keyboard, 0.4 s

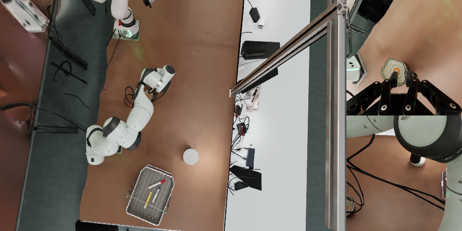R -174 1393 336, -47 88 -11, 63 41 66, 20. Camera 1531, 0 100 10, 100 0 0

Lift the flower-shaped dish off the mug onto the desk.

> a4 f17 s1 x1
